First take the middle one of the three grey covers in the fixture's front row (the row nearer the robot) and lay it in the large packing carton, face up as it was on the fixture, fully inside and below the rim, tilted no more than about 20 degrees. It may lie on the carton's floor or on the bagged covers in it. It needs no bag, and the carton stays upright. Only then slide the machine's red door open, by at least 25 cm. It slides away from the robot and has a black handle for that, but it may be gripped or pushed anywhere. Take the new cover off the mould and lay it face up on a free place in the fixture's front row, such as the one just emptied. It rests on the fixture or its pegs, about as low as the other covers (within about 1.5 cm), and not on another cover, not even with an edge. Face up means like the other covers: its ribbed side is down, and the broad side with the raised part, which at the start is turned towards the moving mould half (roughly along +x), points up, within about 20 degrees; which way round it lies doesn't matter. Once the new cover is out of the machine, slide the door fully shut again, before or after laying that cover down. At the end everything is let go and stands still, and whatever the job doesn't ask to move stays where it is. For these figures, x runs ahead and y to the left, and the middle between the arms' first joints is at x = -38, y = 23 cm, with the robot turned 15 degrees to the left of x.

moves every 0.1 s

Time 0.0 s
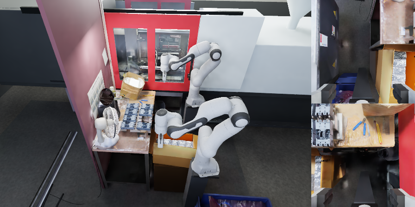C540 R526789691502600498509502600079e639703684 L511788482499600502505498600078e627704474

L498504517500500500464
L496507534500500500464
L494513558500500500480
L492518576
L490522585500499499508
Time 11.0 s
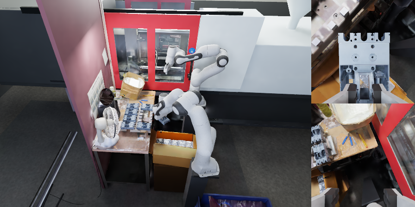C540 R535769700486599504544503590062e659717674 L523837589503600502580496560020e554713504

R548458522508534513500 L546530459500534503500
R547460522508534512500 L544537461500534502500
R546462522507534511500 L542543464501534502500
R545463522507535509500 L537556468501533501500
R545463522507535508500 L533569473501532501500
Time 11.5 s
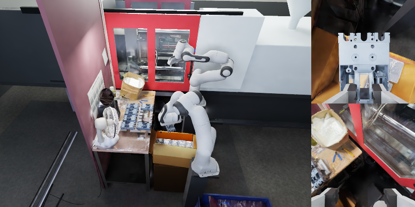C540 R548755707476596517572506569062e670733660 L538850576501600501597498526020e555712504

R544464520507536506500 L526582482501527499500
R544466519507536505500 L522592489500523498500
R544470517507536502500 L516598495500517498500
R544474515506536501500 L509602501500513499500
R545477513506536499500 L504598505499509500500
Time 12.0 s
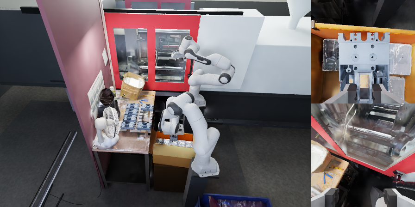C540 R564742715482592534595508530062e667743643 L546880568503600501600497496020e547730522

R545480511506536498500 L501593507499506501500
R547482509506537497500 L500578508500504502500
R549484506506537496500 L498566508500503502500
R552488502507536495500 L497551507500502502500
R554490499507536495500 L496541506
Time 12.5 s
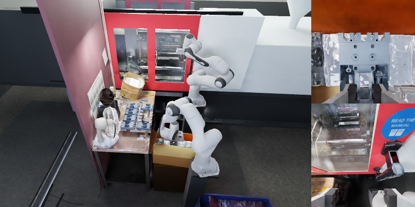C540 R580735719503590544599503488062e658746630 L547903569504600500600496492020e548751538

R552494496507532495500 L496532505
R548497493506529495500e484521477 L496526504
R533500493504520496500e492516486 L497519503
R520501494503512498500 L498514503
R510501496502507499500 L499511503
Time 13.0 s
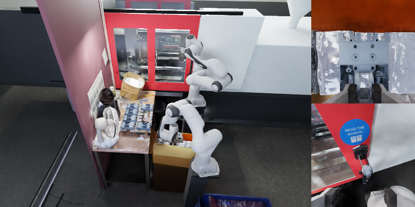C540 R592734718518587545593500463062e652751623 L547909569503600500600497492020e548757540

R507502497502504499500 L499509503
R505502497501504499500 L499509502
R505502497501503499500 L500508502
R504502497 L500506501
R503502498 L500504500
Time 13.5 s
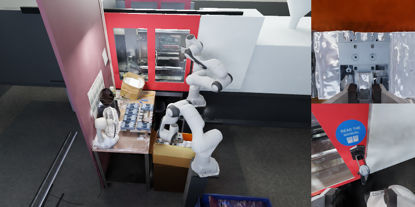C540 R593734717520587545591500460062e652751623 L547911570502600500600498491020e549759542

R502502499
R501502500
hold
hold
hold
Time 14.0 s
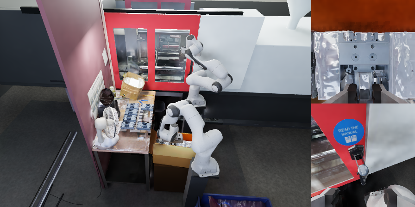C540 R594734717521587546591500459062e653752623 L546911570502600501600498491020e550759542

hold
hold
hold
R504511508500500500494 L500500499500500500523
R508523516500499500494 L500500499500500500523
R510527518 L500500500500501500517
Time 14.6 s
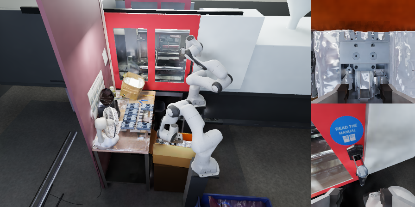C540 R595737719522586545591498458053e653753623 L546911569502600500600498491043e549759542

R511533522500498501505
R511535523e518520507 L501499502
R510532520501498502500e519519508 L500483502
R507527516501498503500 L500468502
R504521512501498503500 L500460501
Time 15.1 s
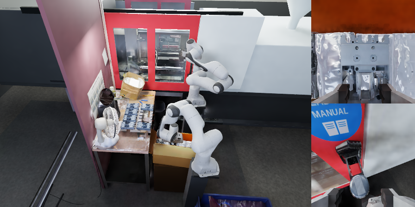C540 R599748725523587544591497458054e657757624 L546911570502600501600498491041e549759542

R502515509501498503500 L499448499
R502511508501498503500 L498441495
R502510508501499503500 L498437493
R501507506e511507508 L499448491
R501504505501499502494e512505509 L499448491497500500500
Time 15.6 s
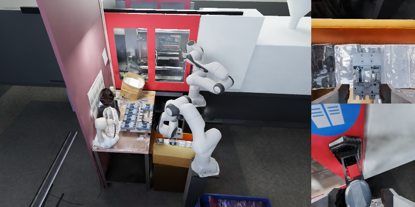C540 R600752728522587545591498459053e659759625 L544894574502600504600498491041e546744532

R499502503501499502494 L500448491496500500500
R499501502501499502490 L501445493496500500500
R499501502 L501454491496501500500
R500500502500499502489 L500452491496501500500
R500500502500499502491e509502508 L500450491496501500500
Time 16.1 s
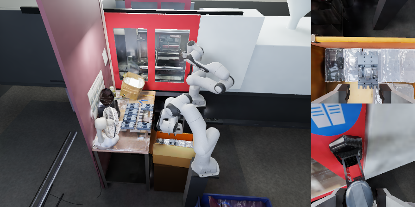C540 R600753728521586546591499460036e661760627 L543879576502600504600498492041e545732522

R500500501500499502492e510502509 L500446493496501500500
L500456490496501500500
R501500501500500500494 L500454490496502500500
R501500500500501500494 L500453490495502500500
R501500500500501500504 L500449492495501499500
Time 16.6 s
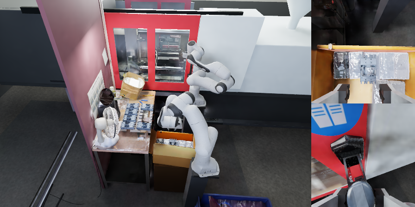C540 R599753728519587546592500461033e664761629 L541864579502600505600498492041e547722512

Re505498505 L500459490496501500500
Re506498507 L499458490496502500500
L500457491495502500500
L500455493495502500500
L500462491495502500500
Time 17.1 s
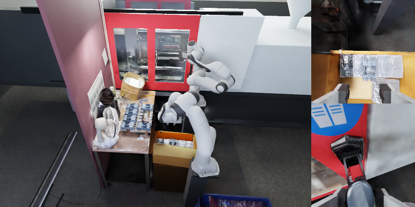C540 R599753728519587546592500461033e665761631 L539849583502600505600498492041e552714505

L500466490495502500500
L501471489495502500500
Re505498506 L502475489495502499500
Re506498507 L502478490495502499500
L503481490495502499500
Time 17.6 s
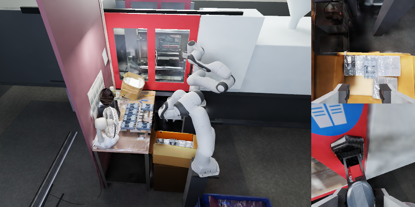C540 R599753728519587546592500461033e666761632 L537840585502600505600499492041e557710501

L503484490496502499500
L503487490496502499500
L503488490496502499500
L503489490495501499500
Re504498506 L503488490495501499500
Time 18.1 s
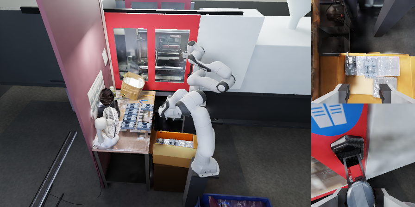C540 R599753728519587546592500461033e667761633 L536836586501600505600499492041e559708499

Re505498507 L504491490495502499500
L504493489495502499500
L505496488495502499500
L505497488496502498500
L505498488496502498500
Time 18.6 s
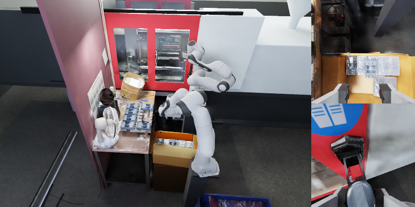C540 R600753728519587546592500461033e669761635 L536834586501600504600499492041e561707499

L505498488496501498500
L505498489496501499500
L504499492
L503499494
L502500496
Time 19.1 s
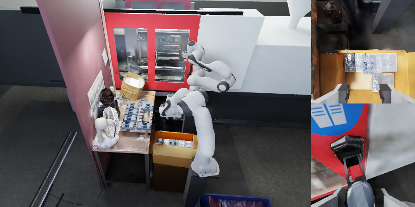C540 R600753728519587546592500461033e669761635 L537833583502600501600498491041e562706498

L501501498
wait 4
R492500501
R483500502
R468500503500500500500
R453500504500499500500
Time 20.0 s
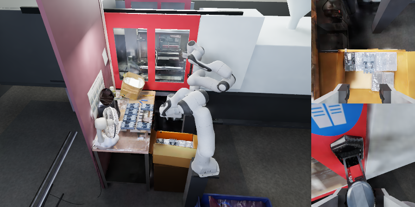C540 R599753728520586546592500460034e668759635 L537833583502600500600498491041e563706498

R450500504
R438500504499496501500
R430500505499495501500e485434523
R425500505499494501500e481430525
R435500505499494501500
